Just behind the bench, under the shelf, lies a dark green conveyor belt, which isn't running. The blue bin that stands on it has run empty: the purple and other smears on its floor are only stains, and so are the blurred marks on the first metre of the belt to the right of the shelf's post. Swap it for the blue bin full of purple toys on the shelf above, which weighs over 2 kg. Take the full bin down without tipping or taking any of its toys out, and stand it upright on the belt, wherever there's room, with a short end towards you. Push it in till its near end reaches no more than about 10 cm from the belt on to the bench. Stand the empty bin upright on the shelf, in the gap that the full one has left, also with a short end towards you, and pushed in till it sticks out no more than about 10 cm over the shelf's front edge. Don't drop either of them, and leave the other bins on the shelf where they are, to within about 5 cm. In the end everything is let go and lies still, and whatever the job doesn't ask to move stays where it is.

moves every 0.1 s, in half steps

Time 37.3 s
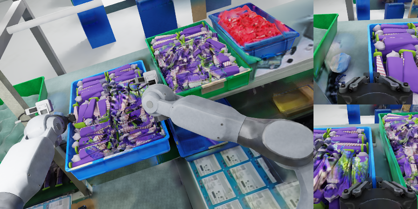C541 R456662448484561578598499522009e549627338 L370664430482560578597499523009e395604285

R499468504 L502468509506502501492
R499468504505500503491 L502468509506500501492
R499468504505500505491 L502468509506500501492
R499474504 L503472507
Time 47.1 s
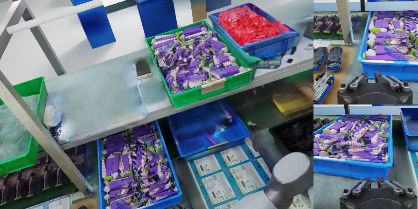C541 R459755371465558573591501542015e565671343 L393756351473557578594499534015e363650258

R492546527e477506503 L498552520e511518562
R494516538 L493520531e505520526
R497504532 L492508529
R496500526 L494500525
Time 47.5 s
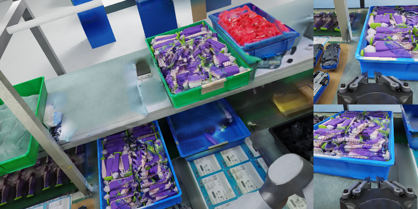C541 R457759376465558573591501542015e562671343 L392760357473557577594500533015e365652266

R497496524 L495500521
R495494534 L492500529e501510506
R492494543e493486503 L488496544e502510511
R489492567e491486502 L484490564
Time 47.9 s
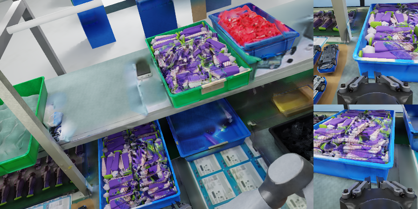C541 R455760379464560572590501544014e562671343 L391762360473559576594500534014e365653267

R500500500500500500500 L500500500500500500500
R500500500500500500500 L500500500
R491510486494496501500 L500496502
R498500510
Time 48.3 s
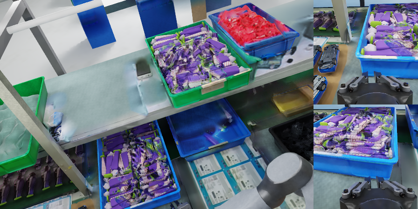C541 R455761380464560571590502544014e561670343 L391761360473559576594500534014e365653267

R499496504
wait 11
R503498505502500500500 L499498504
R504496509504502499500 L499498506504500501500
R508494512506504499500 L499498512
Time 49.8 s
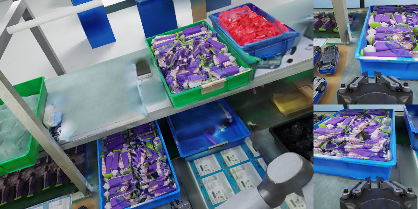C541 R455760381465559573590501543014e562670343 L391761360473558577594500534014e365653267

R506494510506504499500 L496500509503500503500
R502498509 L495498513
R498500510 L497502514e498510498
R497500514 L497500516e497512495
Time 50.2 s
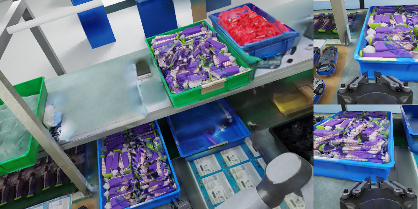C541 R456760383466558574591500542014e561670343 L391762362472557577594500534014e365654269

R498498518 L494496517
R496496526 L491494523
R495496530 L492494529
R496494536 L491496533
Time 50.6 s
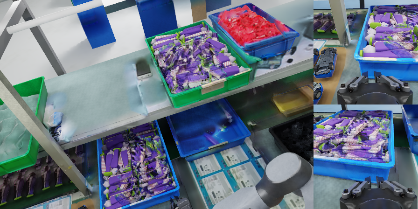C541 R455760386466559573591500542014e561670343 L390762365472557577594500534014e366654270

R494494538 L490496537
R493494539 L489494539
R493494539 L489492539
R492494545 L488492544
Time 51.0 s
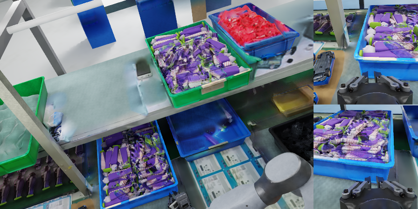C541 R454760391466558574591500542013e560670343 L389763371472558577594500534014e367654273

R491496549 L487494550
R500500500500500500500 L500500500500500500500
R500500500500500500500 L500500500
R496506483 L500508498
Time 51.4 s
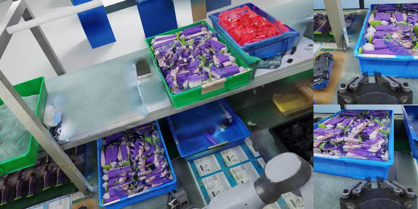C541 R453760393465559573590501543013e560670343 L388763373472558577594500534014e367655274

R501502494 L496500507
R500502492
R501502496
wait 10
R497498503 L500498502
R496496509502502500500 L497496503
